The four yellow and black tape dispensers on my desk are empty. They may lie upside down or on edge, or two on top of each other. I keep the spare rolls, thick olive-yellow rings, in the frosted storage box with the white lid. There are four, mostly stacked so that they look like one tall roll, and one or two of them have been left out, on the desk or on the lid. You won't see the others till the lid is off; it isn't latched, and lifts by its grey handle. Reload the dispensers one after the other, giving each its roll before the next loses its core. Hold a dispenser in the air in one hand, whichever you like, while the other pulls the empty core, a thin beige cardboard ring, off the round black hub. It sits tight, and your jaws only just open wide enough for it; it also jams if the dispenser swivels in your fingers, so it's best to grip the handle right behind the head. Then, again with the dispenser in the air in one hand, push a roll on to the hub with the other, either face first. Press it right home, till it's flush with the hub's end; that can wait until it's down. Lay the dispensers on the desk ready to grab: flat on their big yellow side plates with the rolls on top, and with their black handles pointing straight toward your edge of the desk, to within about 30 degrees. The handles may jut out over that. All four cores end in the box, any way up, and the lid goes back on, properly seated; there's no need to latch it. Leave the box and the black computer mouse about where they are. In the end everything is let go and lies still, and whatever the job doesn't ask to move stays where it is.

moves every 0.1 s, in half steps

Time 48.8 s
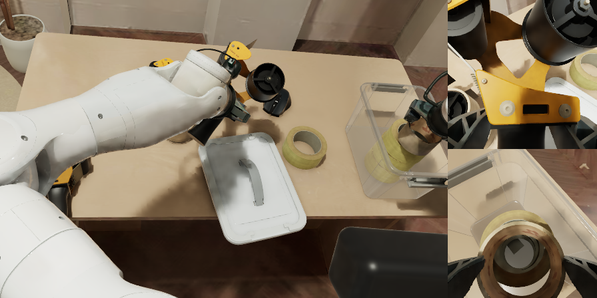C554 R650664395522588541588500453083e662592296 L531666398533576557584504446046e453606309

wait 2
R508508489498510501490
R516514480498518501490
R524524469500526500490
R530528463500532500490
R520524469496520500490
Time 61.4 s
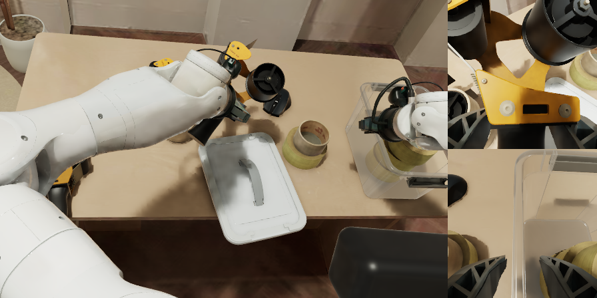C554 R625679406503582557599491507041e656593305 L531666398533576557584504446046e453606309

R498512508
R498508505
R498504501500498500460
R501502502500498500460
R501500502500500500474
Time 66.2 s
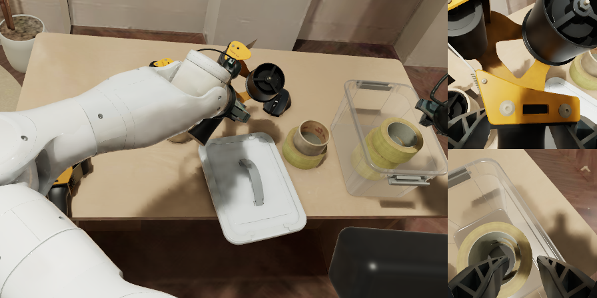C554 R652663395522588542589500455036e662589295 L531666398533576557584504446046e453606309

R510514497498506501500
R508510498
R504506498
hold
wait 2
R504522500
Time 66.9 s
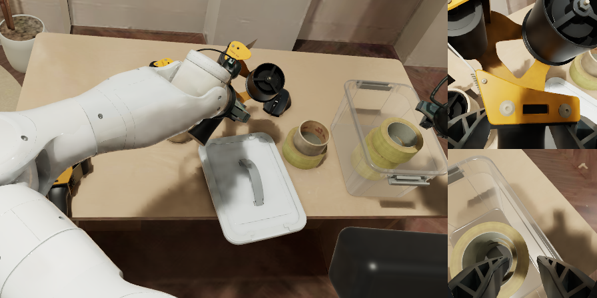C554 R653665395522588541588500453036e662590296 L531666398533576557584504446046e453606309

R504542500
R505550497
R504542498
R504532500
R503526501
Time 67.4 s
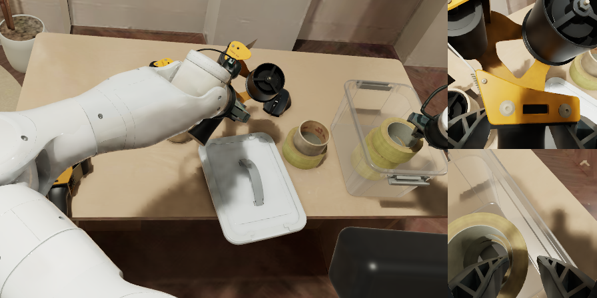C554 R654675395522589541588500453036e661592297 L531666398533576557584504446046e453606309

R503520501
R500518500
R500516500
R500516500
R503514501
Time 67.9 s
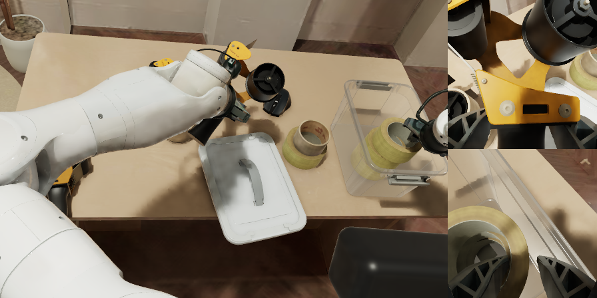C554 R654679395522589541588500453036e661593298 L531666398533576557584504446046e453606309

R503512501
R500506500501500502465
R500502500501500502465
R501500502500500500479
R500500500500500500484
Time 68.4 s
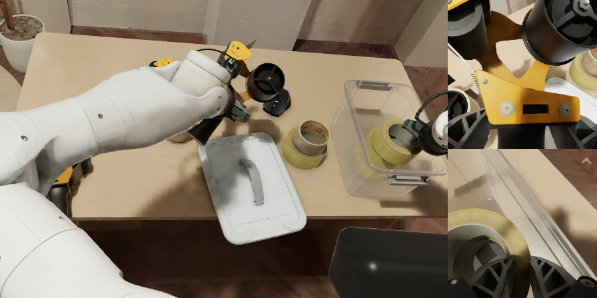C554 R654680395522589541588500453017e661594298 L531666398533576557584504446046e453606309

R500500500500500500484
R500500500500500500484
hold
R500470500
R500438500
R498396508504498500490
R494378510507496501490
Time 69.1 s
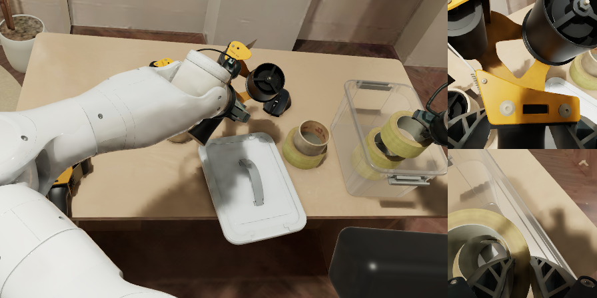C554 R655667394522589540589499453017e662591295 L531666398533576557584504446046e453606309

R464382513514486501490
R433396515519476501490
R423426514516476500490
R430444513514482501490
R433456511513484502490
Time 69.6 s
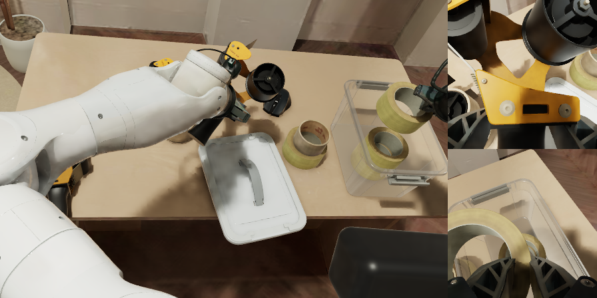C554 R640649397513584553595505469017e664587291 L531666398533576557584504446046e453606309

R453466509510488502490
R450470508509486500490
R439470510512484501490
R425464513514482501490
R450472508509488500490
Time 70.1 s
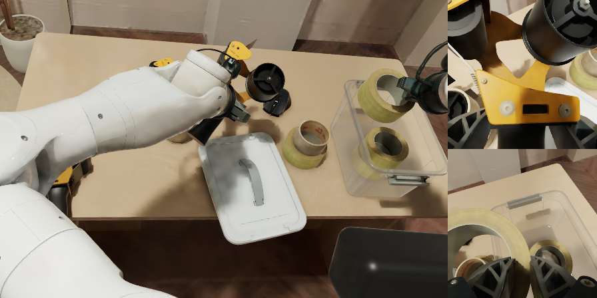C554 R626642398506579561598507481017e663585292 L531666398533576557584504446046e453606309

R447474508509488500490
R438474511512486501490
R422472512514482501490
R447480508509488500490
R446484506507486501490
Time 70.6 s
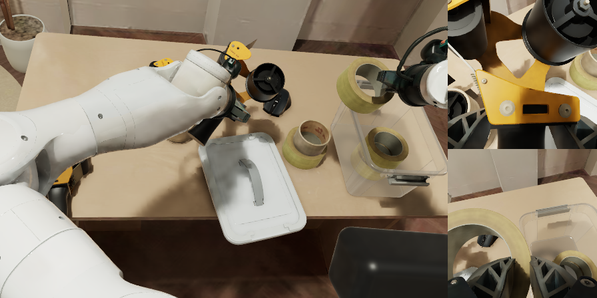C554 R612638400498574568599508493017e661584295 L531666398533576557584504446046e453606309

R435480510510484502490
R424478511512482501490
R447484508509488500490
R447488508510488502490
R435488510512486501490
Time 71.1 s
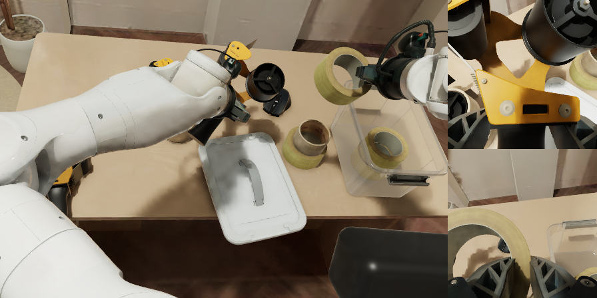C554 R597634402490568573599509506017e658583299 L531666398533576557584504446046e453606309

R421488508512482501490
R445490507507488501490
R447496508507488501490
R440498511510486502490
R439500510510486502490
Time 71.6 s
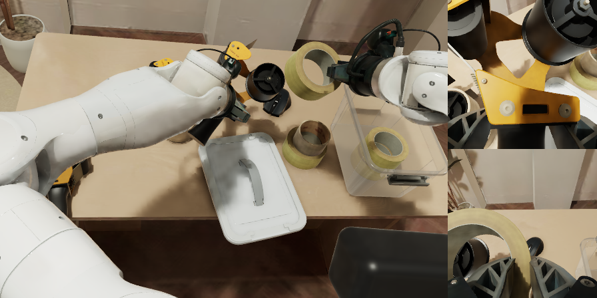C554 R581634404480562576598508520017e654582304 L531666398533576557584504446046e453606309

R455498508509490500490
R472496506505494502490
R476500506505494502490
R479502507505496502490
R478506505503496501490
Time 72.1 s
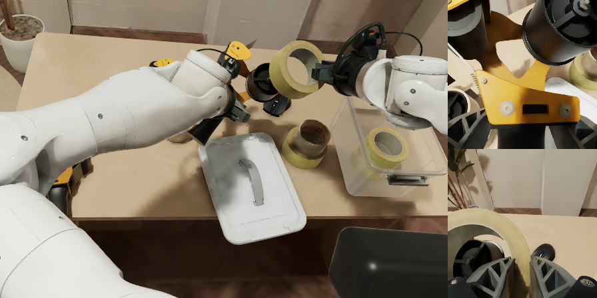C554 R574635405475559577596508526017e651583307 L531666398533576557584504446046e453606309

R482504505503496501490
R487502505504496500490
R487502505
R487504505503496501490
R487502505
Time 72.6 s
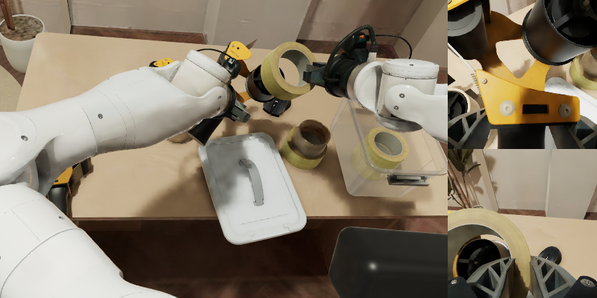C554 R570637406472557577595507529017e650584309 L531666398533576557584504446046e453606309

R494500506
R497498504
R501496502
R501496502
R499496503
R499496503
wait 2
R490506503
R482516505499500498490
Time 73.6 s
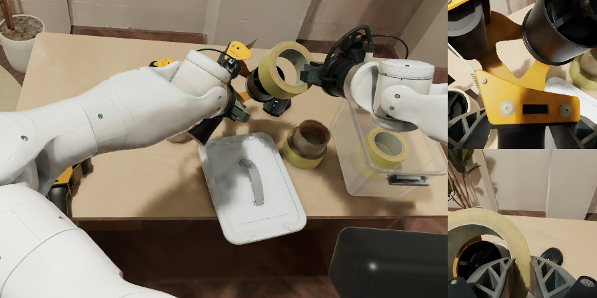C554 R569638407472557578595507529017e648584310 L531666398533576557584504446046e453606309

R478524505
R479522507
R480520504
R481518503
R489522506
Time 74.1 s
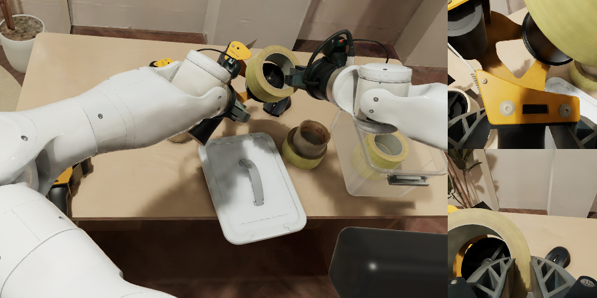C554 R564642408473557577595507529017e644585314 L531666398533576557584504446046e453606309

R498524510
R498518505502504490490
R496508500503510480490
R494506501502508483490
R497510504498506488490
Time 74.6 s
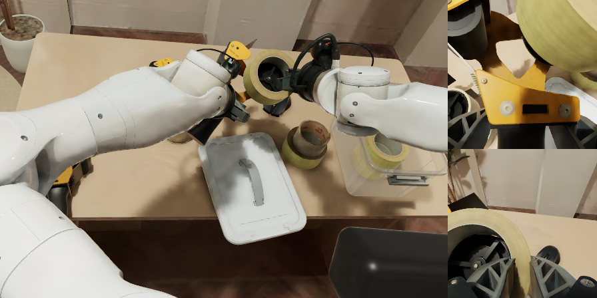C554 R563645409483558579597496524017e639585318 L531666398533576557584504446046e453606309

R501514506499504494490
R502516508
R504518507
R505520509
R504518507
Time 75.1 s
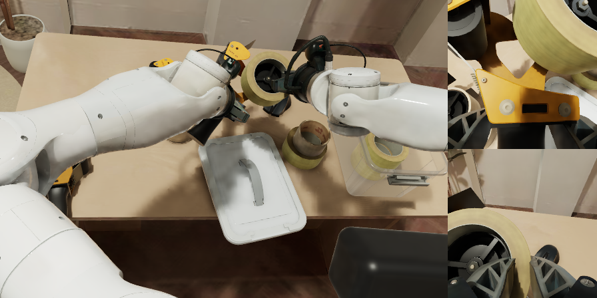C554 R563648411485559580597495523017e636586319 L530666398533576557584504446046e453606309

R505510504
R504504503
R505504502
R505504502
R503504501
R503502501
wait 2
R503502501499500498518
R502502499499500498518
R500500500499500498515
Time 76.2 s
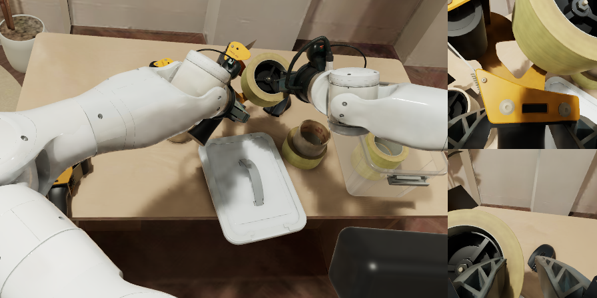C554 R564649412487559580598493521032e636586320 L531666398533576556584504446046e453606309

R491500496
R491500496
R493502495
R493502495
R493502495
R493500495
R494480485
R495458473
R473460471501498502540
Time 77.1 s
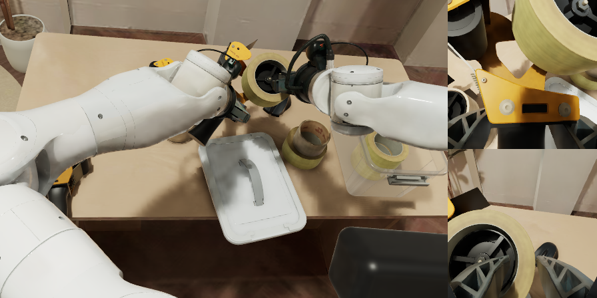C554 R562645408485560579597494523041e636584319 L531666398533576556584504446046e453606309

R468476478503502501540
R456492478500502500538 L496502502
R458496481500502500519
R476508497502502499507
R494522510
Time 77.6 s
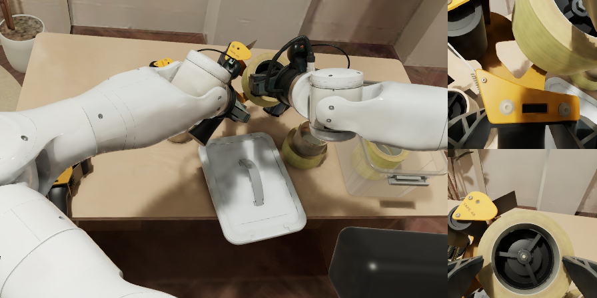C554 R552645403484560579597494524085e631584322 L531666398533576556584504446046e453606309

R508526519
R509526520501504497500
R509528520
R511530521
R512520514
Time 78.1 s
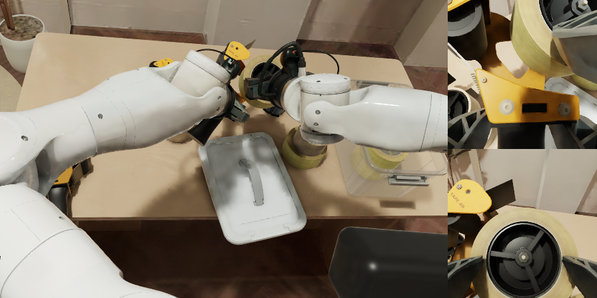C554 R551650407485559579597493523085e628586323 L530666398532576557584504446046e453606309

R514510509
R514506506498502501500 L504496498
R514506506497500506500 L504496498
R514504504497498511500 L503496501
R513504502497496511500 L501496502
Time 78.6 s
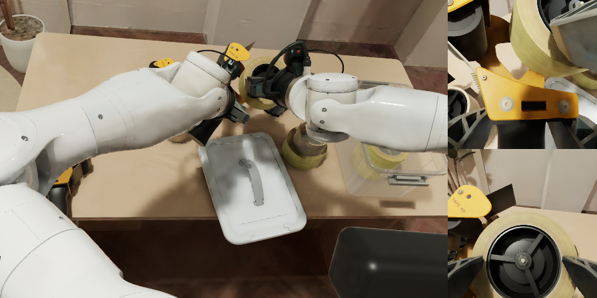C554 R551650407480559578597499526085e631587323 L531667398533576556584504446046e453606309

R510504502498498505500
R510506502
R509488491500504496500
R509472484500506491500
R504456482502506490500
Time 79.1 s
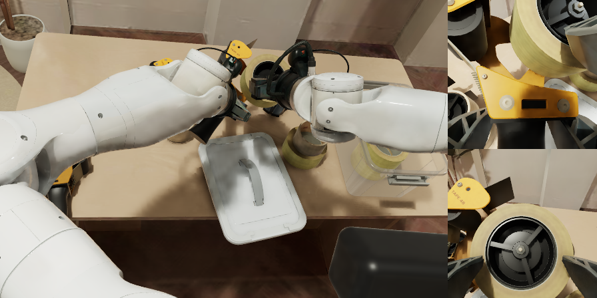C554 R553648405483561577597497524085e632586322 L531665399533575557584504446046e453606309

R500450484504506491500 L496508497
R500468491504502495500 L496508497
R499484498 L496508497
R504494503 L497506499
R504494503 L497504499
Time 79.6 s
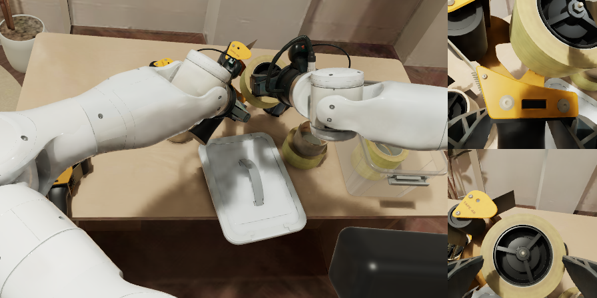C554 R553644403485560578597494523085e631583321 L531666398533575557584504446046e453606309

R505494504
R505494504
R502494504
R501496502
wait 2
R511486499 L484516479
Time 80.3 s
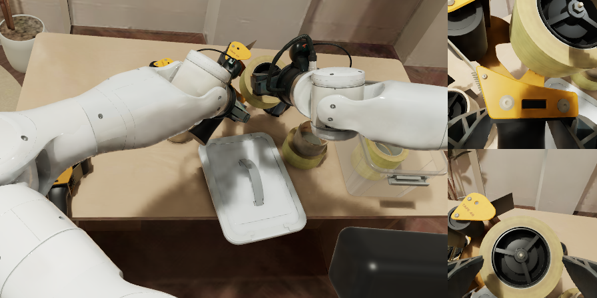C554 R553643403486560579597494523085e632583321 L531666398533575557584504446046e452606308

R520474496 L470530457
R515478494 L474528464
R503492496 L479524464499498498490
R498500496 L474524455
L461536444497498499490
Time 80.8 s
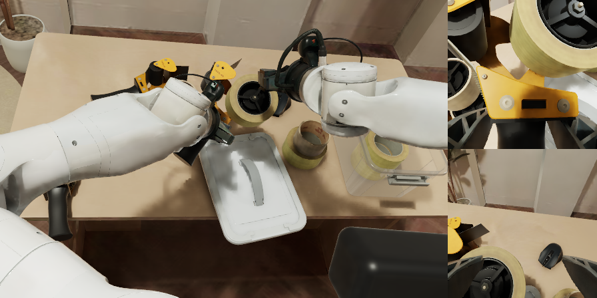C554 R556640403486559579597494522085e634581319 L523673387533576557585503447046e445608300

L474526460
L477524460494490497490
L472528451489480492490
L470530452487480493490
L471530454486478494490
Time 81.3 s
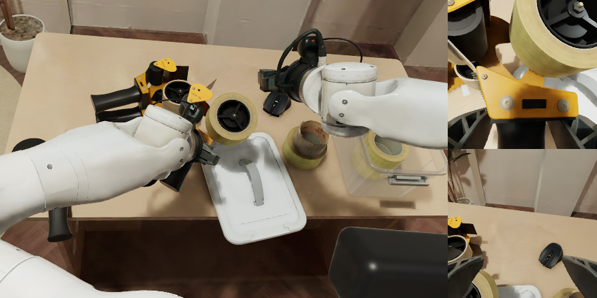C554 R556640402486560579597494522085e634581319 L515681376528579554591496459046e440608292

L471532450485474492490
L476526459487482493490
L476528459487482493490
L471532454485476492490
L476530459486480494490
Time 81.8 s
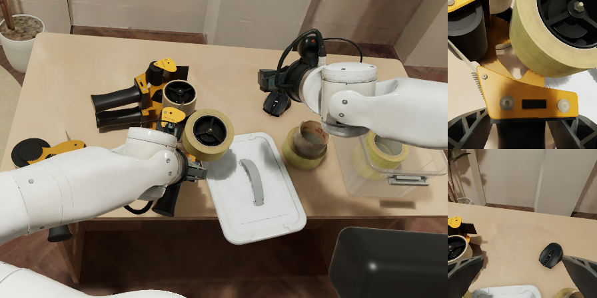C554 R556640402486560579597494522085e634581319 L508688365523584549597486480046e437609285

L477532460487480493490e491510475
L472538456485476492490e492512472
L476534463487480493490
L483536468488480495490
L484540470487478493490
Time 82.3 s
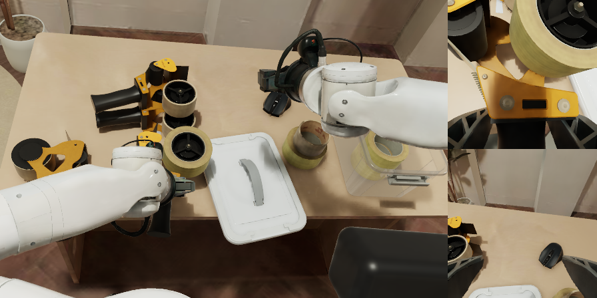C554 R556640402486560579597494522085e634581319 L502697357519589543598479501046e436611281

L484540470487482493490
L489536483491488496490
L495532491494490497490
L500530496496492497490
L502520495
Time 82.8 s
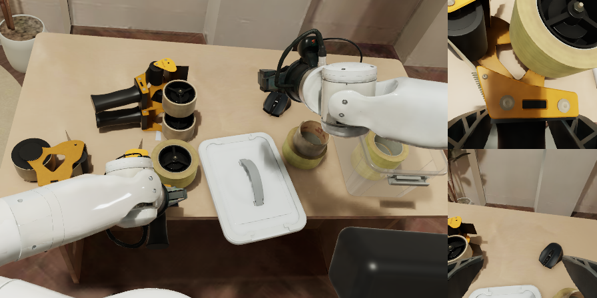C554 R556640402486560579597494522085e634581319 L499705353517591539596477513046e436613281

L503516496
L504514500
L504516500
L504514500
L504516500
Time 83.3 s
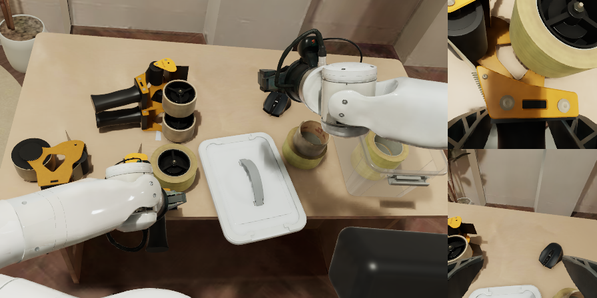C554 R556640402486560579597494522085e634581319 L499709353517591539596477513046e437614282

L504514500
L504508498499502498517
L504504500499502498517
L504502498499502498515
hold
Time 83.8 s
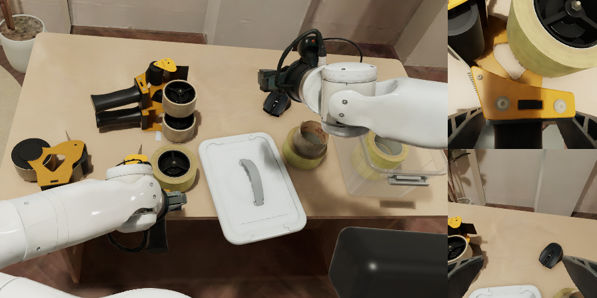C554 R556640402486560579597494522085e634581319 L500710353518590539596476512061e437614282

hold
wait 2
L494476492
L488448486
L477416492500498504500
L470398495
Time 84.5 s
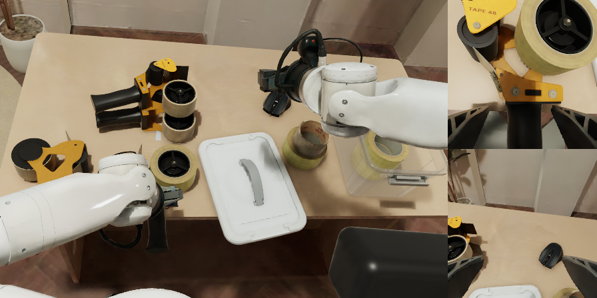C554 R556640402486560579597494522085e634581319 L496699351516591537597478513061e435610277

L455420501502498517493
L437450502503496530493
L465478498500498521500
L459480499501498522500
L441480495500498534500
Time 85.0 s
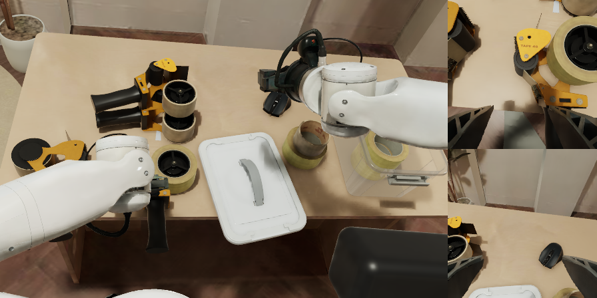C554 R556640402486560579597494522085e634581319 L482689350494592538599500516055e433606274

L463484499501498522500
L467492497500498521500
L448496491499498532500
L440508485497498538500
L447520481498496535500
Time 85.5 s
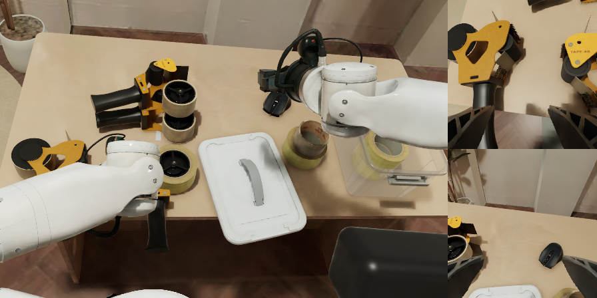C554 R556640402486560579597494522085e634581319 L468687349467586538594527519055e434607276

L467520486498498522500
L474520485498498517500
L468516487499498519500
L474520485496498518500
L478516489497498515500
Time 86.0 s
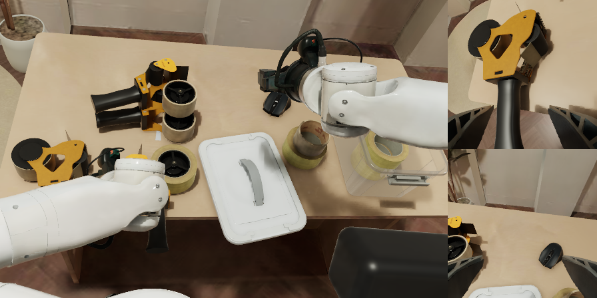C554 R556640402486560579597494522085e634581319 L460690347452580536588543521055e435609279

L488512490498500508500
L489510492499500507500
L487508493500498509500
L489510492498498508500
L490510494498500508500
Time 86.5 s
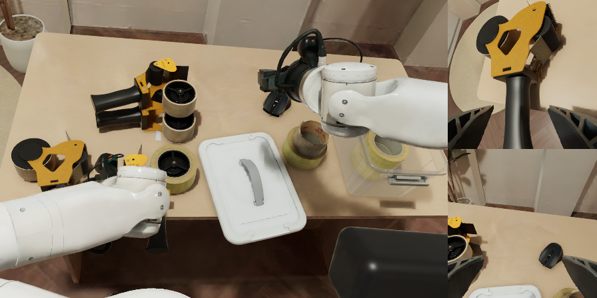C554 R556640402486560579597494522085e634581319 L456692346446576535584550522055e435611280

L487508493499500507500
L491510491499500507500
L494506494
L500506496
L501502497
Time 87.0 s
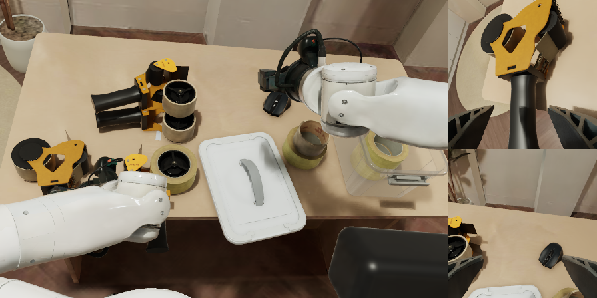C554 R556640402486560579597494522085e634581319 L455693345443574535582553522055e436612280

hold
L501502497
L501502497
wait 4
L489518508
L477534517499500498500
L465544519
L464542521497498499500
L468536517
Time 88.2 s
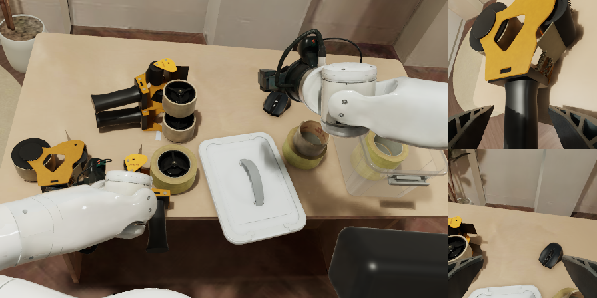C554 R556640402486560579597494522085e634581319 L449702349444575534583552522055e436613281

L475526518
L481522515
L484518513
L487516509
L490510507
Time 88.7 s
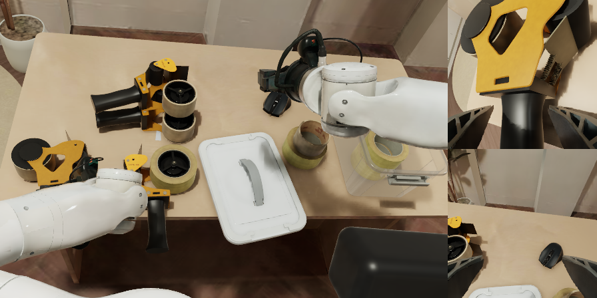C554 R556640402486560579597494522085e634581319 L444706352443575534582552522055e437614283

L493508508500500500495
L494506510500502500495
L492506511
L490506512
L492506511
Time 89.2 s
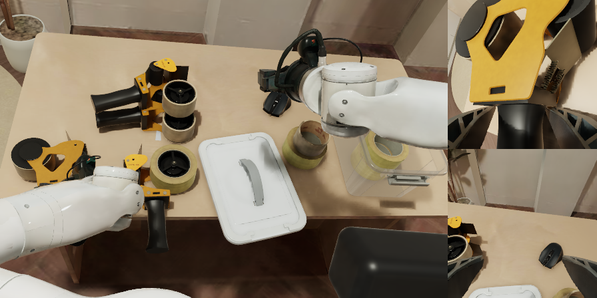C554 R556640402486560579597494522085e634581319 L443708354444575534583552521051e438615284

L497502506
hold
hold
hold
L503502501500500500460
L505504502500500500460
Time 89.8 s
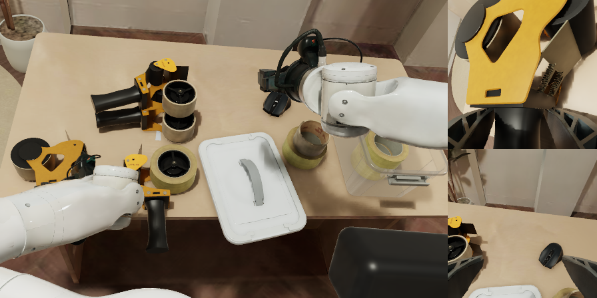C554 R556640402486560579597494522085e634581319 L443708355443575534582553521046e438615284

L504504503500500500460
L503504501499500498460
L502504499499500498460
L504502498
L504502498
L502504499
hold
hold
L504502498
L504502498
L504502498
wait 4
L502480499
L502458499
